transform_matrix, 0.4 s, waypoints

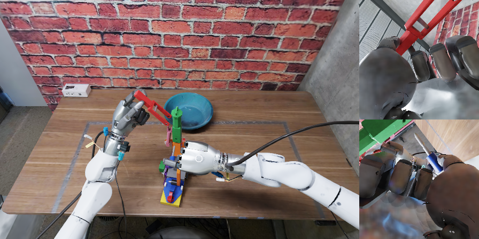R 400 41 270, 37 63 -68, -10 -70 -71, 13, tips -16 -145 244, -15 -166 244, -3 -137 150, 18 -140 143, 34 -151 127. L 521 129 431, -11 -74 66, 99 -15 -1, 18, tips -43 152 235, -42 177 235, -19 146 142, 0 150 131, 19 159 122. Camera 41 8 890, 66 1 -75, 2 -100 0
right matrix: 0.925 -0.104 0.366 0.400 -0.329 -0.701 0.633 0.041 0.190 -0.706 -0.682 0.270; gripper: 0.013; thumb: -0.016 -0.145 0.244; index: -0.015 -0.166 0.244; middle: -0.003 -0.137 0.150; ring: 0.018 -0.140 0.143; little: 0.034 -0.151 0.127
left matrix: -0.106 0.988 -0.112 0.521 -0.655 -0.154 -0.740 0.129 -0.749 -0.005 0.663 0.431; gripper: 0.018; thumb: -0.043 0.152 0.235; index: -0.042 0.177 0.235; middle: -0.019 0.146 0.142; ring: 0.000 0.150 0.131; little: 0.019 0.159 0.122

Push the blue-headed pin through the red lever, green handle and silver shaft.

right matrix: 0.926 -0.102 0.365 0.401 -0.328 -0.698 0.636 0.041 0.189 -0.708 -0.680 0.270; gripper: 0.000
left matrix: -0.110 0.987 -0.113 0.518 -0.659 -0.158 -0.736 0.116 -0.744 -0.006 0.668 0.429; gripper: 0.000
